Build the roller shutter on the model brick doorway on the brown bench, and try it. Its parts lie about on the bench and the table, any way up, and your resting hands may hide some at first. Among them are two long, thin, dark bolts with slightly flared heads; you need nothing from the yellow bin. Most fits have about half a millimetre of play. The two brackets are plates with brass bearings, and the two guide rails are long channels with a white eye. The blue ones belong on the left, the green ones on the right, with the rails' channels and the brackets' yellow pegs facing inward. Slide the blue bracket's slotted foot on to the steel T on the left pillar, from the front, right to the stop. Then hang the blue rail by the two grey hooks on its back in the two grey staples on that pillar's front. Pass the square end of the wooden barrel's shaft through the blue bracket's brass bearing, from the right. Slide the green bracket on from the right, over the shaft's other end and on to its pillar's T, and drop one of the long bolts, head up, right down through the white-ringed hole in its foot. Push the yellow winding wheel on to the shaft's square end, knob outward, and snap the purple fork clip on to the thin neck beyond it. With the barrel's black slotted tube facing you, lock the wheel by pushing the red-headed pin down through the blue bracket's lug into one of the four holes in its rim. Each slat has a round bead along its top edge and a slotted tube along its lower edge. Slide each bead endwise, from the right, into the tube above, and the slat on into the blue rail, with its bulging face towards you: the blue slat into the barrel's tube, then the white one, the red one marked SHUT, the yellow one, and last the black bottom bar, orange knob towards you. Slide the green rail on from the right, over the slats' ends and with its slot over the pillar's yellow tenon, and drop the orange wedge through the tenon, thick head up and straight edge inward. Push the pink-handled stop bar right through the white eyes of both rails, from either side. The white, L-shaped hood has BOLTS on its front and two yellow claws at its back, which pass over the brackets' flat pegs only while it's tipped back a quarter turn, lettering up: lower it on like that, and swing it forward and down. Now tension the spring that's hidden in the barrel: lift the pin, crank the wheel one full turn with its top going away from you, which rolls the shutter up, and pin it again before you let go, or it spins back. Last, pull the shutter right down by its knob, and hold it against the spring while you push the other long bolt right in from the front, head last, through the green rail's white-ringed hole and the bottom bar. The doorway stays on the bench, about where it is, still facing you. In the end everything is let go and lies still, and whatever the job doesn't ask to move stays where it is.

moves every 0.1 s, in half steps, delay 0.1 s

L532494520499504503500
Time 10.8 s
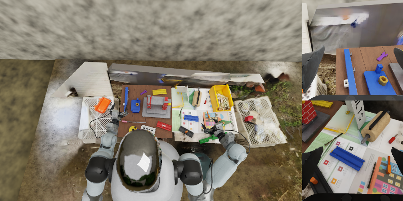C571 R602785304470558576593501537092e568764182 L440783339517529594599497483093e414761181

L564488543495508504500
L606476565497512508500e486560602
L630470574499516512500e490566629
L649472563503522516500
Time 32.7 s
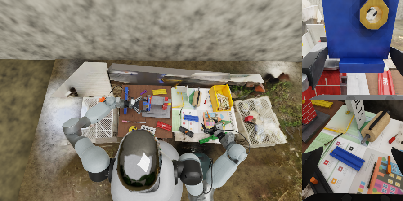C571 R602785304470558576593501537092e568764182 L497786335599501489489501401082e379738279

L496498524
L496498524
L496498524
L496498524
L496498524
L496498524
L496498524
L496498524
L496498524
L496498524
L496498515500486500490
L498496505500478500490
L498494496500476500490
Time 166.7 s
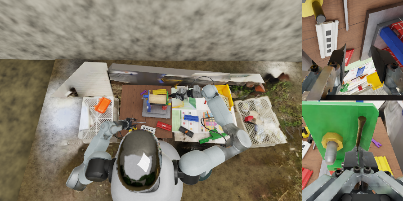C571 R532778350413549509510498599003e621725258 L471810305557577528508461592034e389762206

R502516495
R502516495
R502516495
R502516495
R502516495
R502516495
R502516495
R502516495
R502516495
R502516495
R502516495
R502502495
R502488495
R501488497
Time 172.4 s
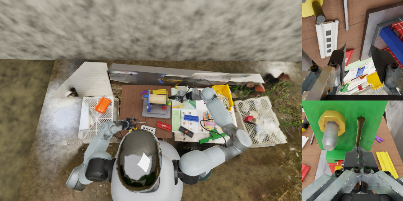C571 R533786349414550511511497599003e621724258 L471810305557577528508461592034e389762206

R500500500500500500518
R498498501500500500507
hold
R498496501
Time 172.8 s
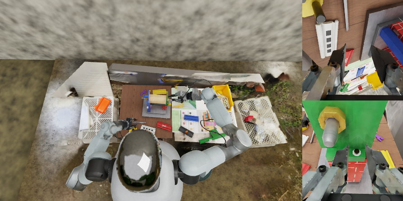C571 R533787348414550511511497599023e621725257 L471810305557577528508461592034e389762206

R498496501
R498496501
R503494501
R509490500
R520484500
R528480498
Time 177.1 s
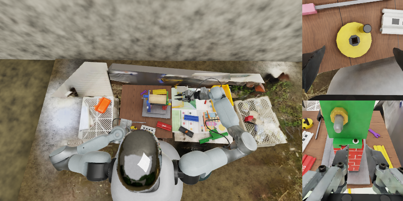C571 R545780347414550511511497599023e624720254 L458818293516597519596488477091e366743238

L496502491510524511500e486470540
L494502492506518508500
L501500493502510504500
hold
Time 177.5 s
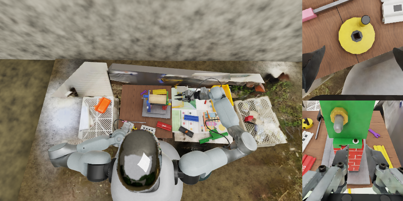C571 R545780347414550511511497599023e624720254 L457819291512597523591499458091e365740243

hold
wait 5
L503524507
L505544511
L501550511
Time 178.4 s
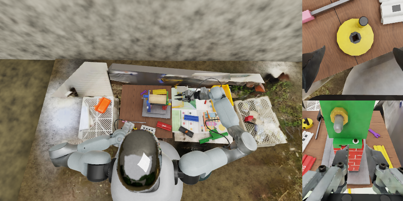C571 R545780347414550511511497599023e624720254 L459821292512596523590499457091e365741244

L499542507e502494532
L500534504e499488540
L494520507
L494516505
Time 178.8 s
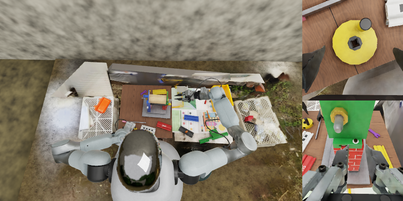C571 R545780347414550511511497599023e624720254 L459828293512597523590499457091e366741248

L499516507
L500518504e501488530
L500518504e499484536
L494516507
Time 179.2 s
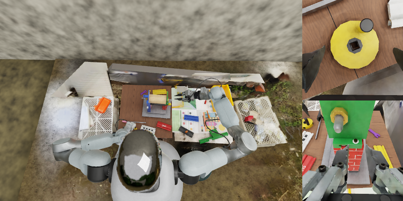C571 R545780347414550511511497599023e624720254 L460830293512597523591498458091e367741251

L496518506
L498512505
L497506504500498500465e499490516
L496504502500498500465e499488516
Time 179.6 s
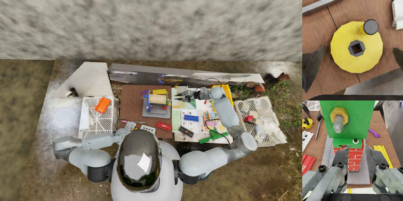C571 R545780347414550511511497599023e624720254 L460833294512597523590499457088e367740253

L495502503500500500472
L496502502500500500487
L496502502501500502487
L496502502501500502487
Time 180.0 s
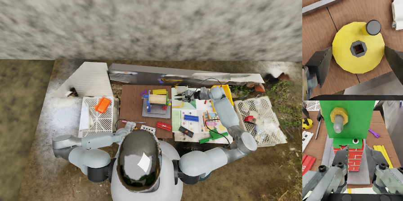C571 R545780347414550511511497599023e624720254 L460833294512597523591498458070e367739255

L496502502
L496502502
L496502502
L496502502
L496502502
L496502502
L496502502
L496502502
L496502502
L496502502
L496502502
L496502502
L496502502
L497476504499500498490
L498450505
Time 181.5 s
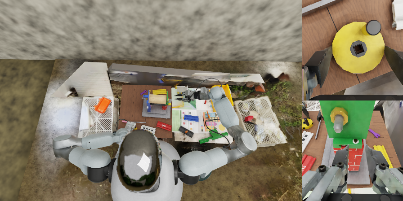C571 R545780347414550511511497599023e624720254 L460833294512597522590499457070e366738255

L506424522504502485490
L514414531505506473490
L505422548508508465490e450396473
L514432558508510456490e455396466
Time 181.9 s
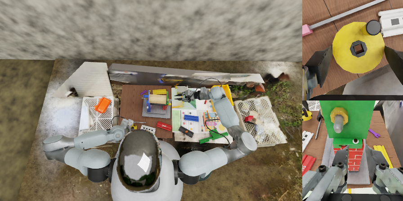C571 R545780347414550511511497599023e624720254 L461819298526594523588487454070e360727252

L503444563506508457490
L502450565506508455490
L501450568508506456490
L498454567508506456490
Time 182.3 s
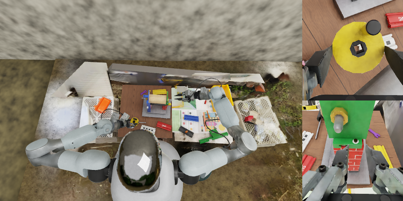C571 R545780347414550511511497599023e624720254 L464807309558578523575460447070e354711246

L500454566507508455490
L497456570508508456490
L498454572508506456490
L501454568506508455490
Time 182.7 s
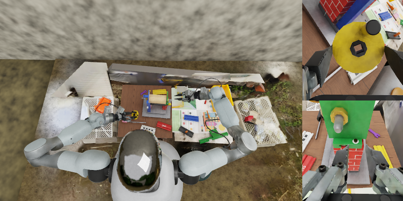C571 R545779347414550511511497599023e624720254 L467797321582552521553441440070e354711247

L499454569506508455490
L501454572507506455490
L500454571507506455490
L502454570507506455490
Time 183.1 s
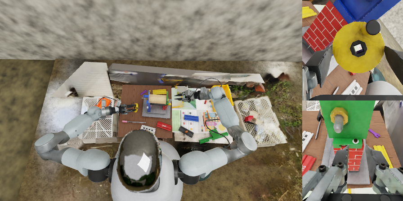C571 R545779347414550511511497599023e624720254 L469787333597520516525429434070e359722254

L500452571507506455490e556584549
L502454570507508455490e567586553
L512474550503504470490
L523490531502500486490
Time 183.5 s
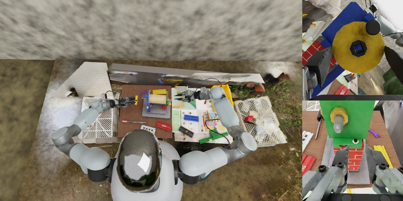C571 R545779347414550511511497599023e624720254 L472777345599488509497429430070e370738264

L522488514503500492490
L520488510501500493490
L508492507
L502492504
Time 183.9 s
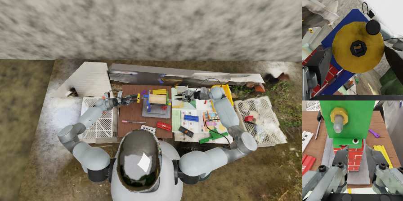C571 R545779347414550511511497599023e624720254 L476776348598482508493429430070e374742268

L499494503
L499494503
L499494503
L499494503
L499494503
L498496501
hold
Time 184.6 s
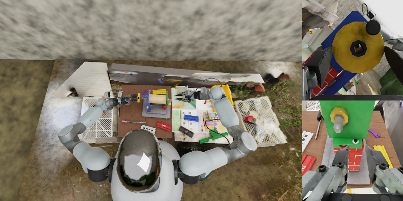C571 R545779347414550511511497599023e624720254 L476776348598482509493429429070e374742268

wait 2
L510500498
L521500497502498499490
L524500495
L525500493
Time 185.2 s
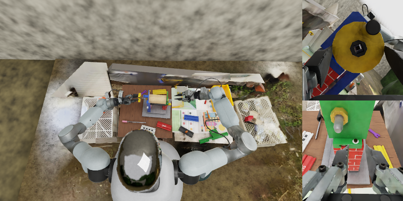C571 R545779347414550511511497599023e624720254 L478776348598482509494430429070e375742268

L520502495
L520502495
L515502495
L518500496
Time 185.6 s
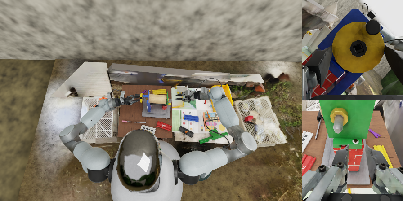C571 R545779347414550511511497599023e624720254 L481776348598481509494430429070e376743268

L518500496
L518500496
L509500496
L505500497
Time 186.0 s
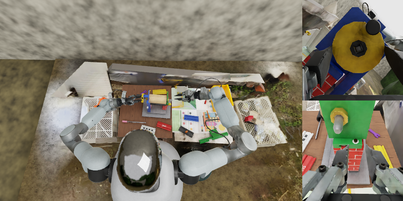C571 R545779347414550511511497599023e624720254 L483776348598481509494430429070e376744268

L505500497
L505500497
L505500496
L505500496
L504500498
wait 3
L507500497
L514500496
L514500498
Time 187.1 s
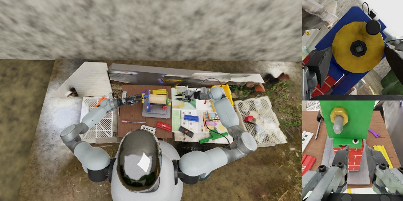C571 R545779347414550511511497599023e624720254 L484776347598481509494430429070e376744268

L514500498
L514500498
L514500498
L508500498
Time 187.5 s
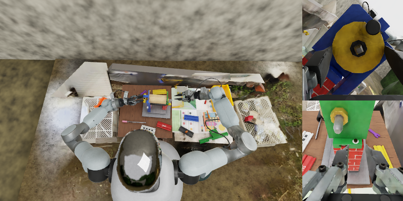C571 R545779347414550511511497599023e624720254 L487776347598481509493430429070e377745269

hold
hold
hold
L502500499500500500522
L502500499500500500522
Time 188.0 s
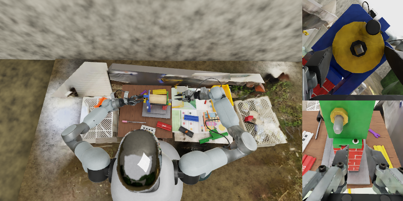C571 R545779347414550511511497599023e624720254 L488776347598481509493430429070e377745269

L501500497500500500518
L497502499498500501507
hold
L496502502
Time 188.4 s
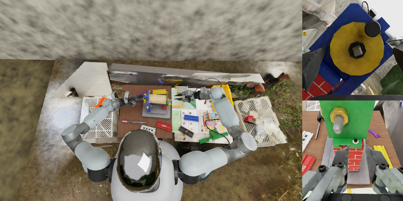C571 R545779347414550511511497599023e624720254 L489775347598481509493430429091e377745269

L496502502
L496502502
L491504500
L484504499
L473506499
L464510499
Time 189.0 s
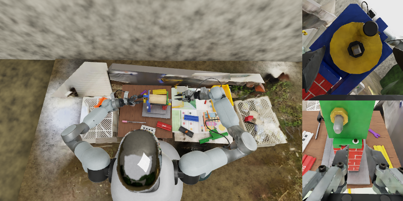C571 R545779347414550511511497599023e624720254 L487775346598481509493430429091e377745269

L441516497
L420520493
L445518499
L479510503
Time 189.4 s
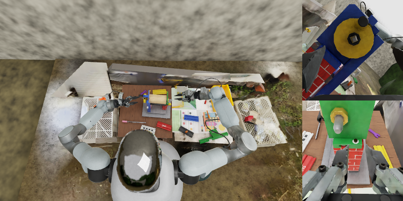C571 R545779347414550511511497599023e624720254 L476778345598481509493430429091e374743267

hold
hold
hold
L497514508504498509460
L495530518508496521460
